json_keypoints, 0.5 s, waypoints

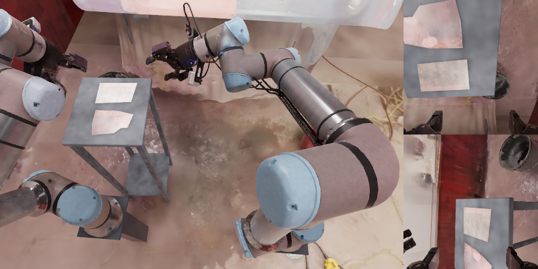R 427 153 1031, -5 85 -53, 3 -53 -85, 87. L 378 410 1074, 46 2 -89, -1 100 1, 88. Camera -134 -39 1645, 47 3 -88, 7 -100 1
{"right": {"points": [433.1, 51.3, 1093.9, 425.7, 181.3, 1076.2, 429.1, 124.8, 985.0]}, "left": {"points": [323.2, 407.4, 1180.1, 377.8, 463.4, 1074.4, 379.2, 355.9, 1072.9]}}

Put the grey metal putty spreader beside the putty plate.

{"done": true}
